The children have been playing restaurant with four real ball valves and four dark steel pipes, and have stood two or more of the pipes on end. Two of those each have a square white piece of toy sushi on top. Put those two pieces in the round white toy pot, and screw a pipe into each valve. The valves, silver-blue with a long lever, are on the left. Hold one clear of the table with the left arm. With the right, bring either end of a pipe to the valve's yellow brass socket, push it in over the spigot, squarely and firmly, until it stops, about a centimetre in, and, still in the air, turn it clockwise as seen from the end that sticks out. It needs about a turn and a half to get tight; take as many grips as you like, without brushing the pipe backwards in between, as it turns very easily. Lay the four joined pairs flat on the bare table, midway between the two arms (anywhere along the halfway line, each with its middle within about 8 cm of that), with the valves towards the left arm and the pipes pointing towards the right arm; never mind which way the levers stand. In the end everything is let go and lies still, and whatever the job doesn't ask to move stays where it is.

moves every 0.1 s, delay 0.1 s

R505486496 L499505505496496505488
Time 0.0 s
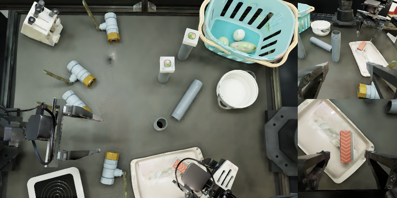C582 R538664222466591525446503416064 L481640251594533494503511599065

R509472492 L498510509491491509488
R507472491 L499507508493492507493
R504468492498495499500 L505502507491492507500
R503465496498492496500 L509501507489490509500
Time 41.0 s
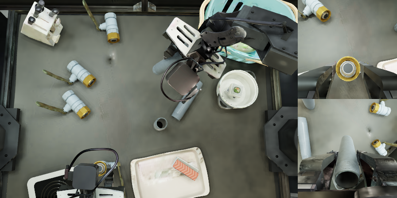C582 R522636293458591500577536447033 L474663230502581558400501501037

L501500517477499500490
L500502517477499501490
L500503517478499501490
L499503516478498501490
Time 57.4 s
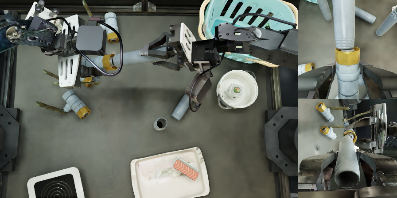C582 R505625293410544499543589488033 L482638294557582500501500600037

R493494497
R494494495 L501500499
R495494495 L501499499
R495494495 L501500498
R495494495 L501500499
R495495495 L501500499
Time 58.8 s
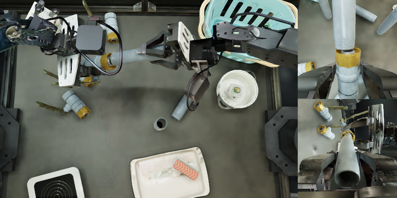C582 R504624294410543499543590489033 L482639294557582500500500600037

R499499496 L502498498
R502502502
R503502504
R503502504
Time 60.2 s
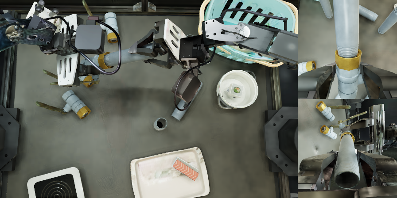C582 R500623294414550499550586488033 L481639295557582501500499600037

R495503496463522500490 L505493496500499487490
R495501497453528500490 L504492497500499486490
R495500498451530501490 L503491498500499486490
R496499500450531501490 L502491498499499487490
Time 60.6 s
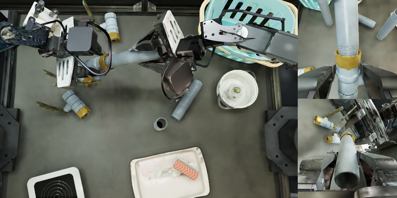C582 R500624293414551499544573447033 L482640295566575500501499600037

R496499500450531501490 L502492497499499487490
R496499501451531501490 L502492497499499487490
R497500502451531501490 L502492496498499487490
R498500503451531501490 L502492497498499487490
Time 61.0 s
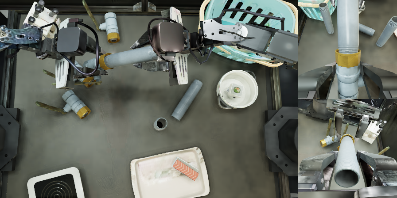C582 R499623292413550500507512401032 L483639295577564500501498600037

R499502503451531500490 L501492497498499487490
R500503504451531500490 L501492498498499491490
R500504503452531500490 L500493499498499495490
R500505502451531500490 L500494498499500497490
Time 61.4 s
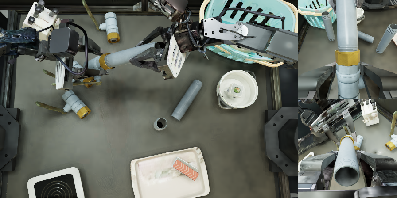C582 R498621293413550502469450419033 L483638295583555501499499600036

R500506500451530500490 L500496496
R501506498451529499490 L500496495
R500506496451529499490 L500496494
R501506496452529499490 L500497494
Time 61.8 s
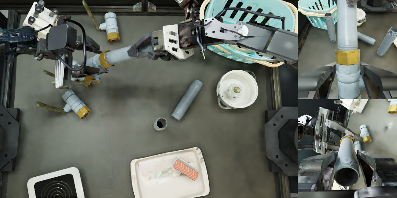C582 R498622295414551503449415484033 L483638296584554502497501600036

R501505497452529500490 L500498495
R502505498451530500490 L501497495
R502504501452531500490 L501496497
R503504503451532499490 L502496498
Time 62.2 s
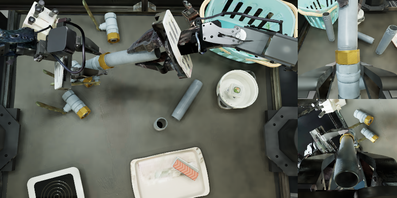C582 R498623294415552501455425548033 L483638295584554501499500600036

R504506503452531499490 L501497498
R505507503453530498490 L501498500
R505508504452530498490 L501497501
R505508504452530498490 L500499502
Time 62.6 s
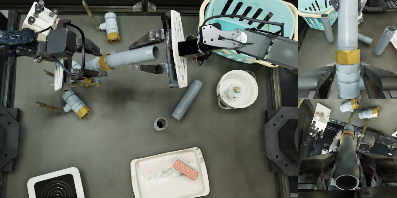C582 R498622293414551500490484598033 L483638294584554500500500600036

R504508504453529498490 L499499503
R504508503452529498490 L499499504
R504507502451530498490 L499499504
R503507502451530498490 L499500504
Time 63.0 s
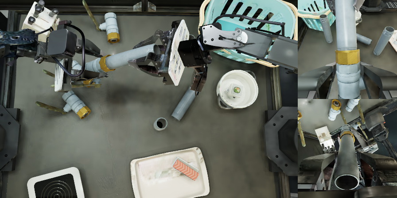C582 R498622293414551499523540589033 L484637293585553499501500600036

R503506502451529499490 L499500504
R503505503451530499490 L499499504
R502507503451528507490 L499500503
R503508503468518506490 L499501503
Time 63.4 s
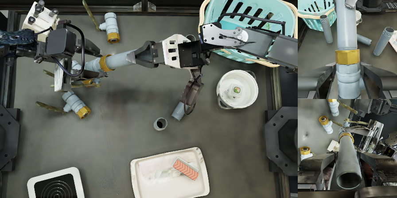C582 R499623292413549498547584527033 L484637293585553500501500600036

R503508503485509502490 L500501503
R503506504494504500490
R503506503497502499490
R503506503
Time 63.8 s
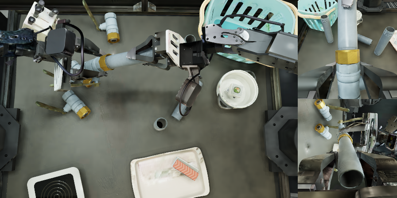C582 R498623292410545498544589506034 L483637293585553500500499600036

R503507502
R502507502
R502506503
R502505502
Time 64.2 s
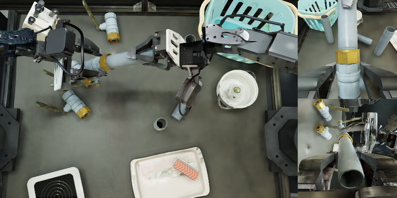C582 R498623292410544498544590504034 L483637294585553500500499600036

R502505501
R502505501
R501504502
R501504502
R501504502
R502502502
R501502501
R501502501
R501502501
R501502501
R501502501
R501502501
R501502501
R501501501
R501502501
R501502501
R501502501
R501502501
R501502501
R501502501
R501502502
R501502501500500499526
R501502501500500499526
R501501501500500500522
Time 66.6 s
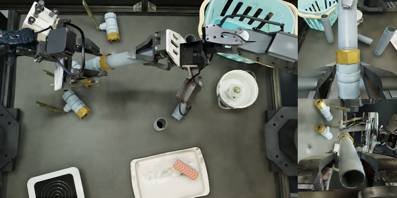C582 R499625292411546498545589504046 L483637294585553500500499600036

R498495498
R498495497 L500501498
R498495498 L499501498
R498496498 L499501498
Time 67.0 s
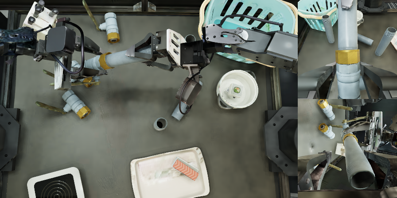C582 R500626293411546499546589503059 L483637294585553500500500600036

R498495498520489501500 L499502499
R498495498540479501500
R499496499550474500500
R499497499552473500500 L499501498
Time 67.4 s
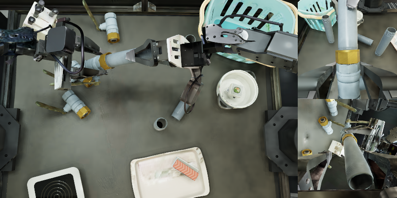C582 R499626293411546499542583537059 L483637294585553500500500600036

R500497498552473500500 L499502499
R499497498552472500500
R500498498552472500500
R500498497553471499500
